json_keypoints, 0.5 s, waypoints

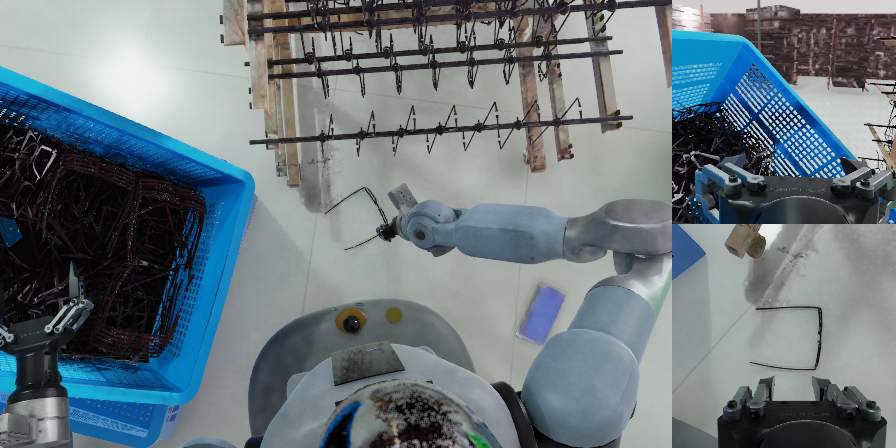R 342 -142 237, 18 16 -97, 37 -93 -9, 41. L 317 433 760, 97 2 -23, 2 -100 0, 104. Camera 171 21 1525, 15 -3 -99, -21 -98 0
{"right": {"points": [320.7, -161.5, 353.6, 331.0, -113.6, 239.8, 353.4, -170.4, 234.4]}, "left": {"points": [200.1, 430.1, 786.9, 318.3, 370.7, 759.8, 315.7, 494.3, 759.7]}}

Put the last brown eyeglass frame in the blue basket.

{"right": {"points": [363.3, -176.0, 234.4, 373.7, -144.6, 115.0, 392.7, -202.9, 117.1]}, "left": {"points": [200.1, 430.2, 787.2, 318.2, 370.9, 759.9, 315.7, 494.5, 760.0]}}
